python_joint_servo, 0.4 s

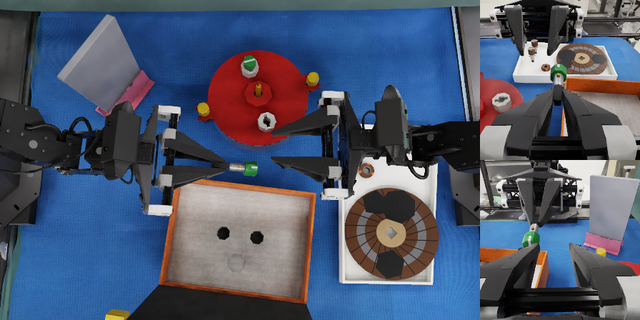R joints -2 3 60 -1 -63 0, 10 -52 196, 0 100 -1, 100 0 0, 31. L joints -2 -5 55 0 -43 -1, -18 37 192, -4 -97 -22, -100 4 1, 6. Camera -141 -7 792, 21 2 -98, 1 -100 -2
right.servo_j([-0.035, 0.049, 1.055, -0.018, -1.101, -0.006])
right.gripper.move(0.031)
left.servo_j([-0.030, -0.096, 0.955, 0.005, -0.746, -0.011])
left.gripper.move(0.006)

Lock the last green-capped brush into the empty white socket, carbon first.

right.servo_j([0.004, 0.071, 1.020, 0.019, -1.097, -0.025])
right.gripper.move(0.032)
left.servo_j([0.010, -0.008, 1.067, -0.003, -1.170, 0.004])
left.gripper.move(0.000)
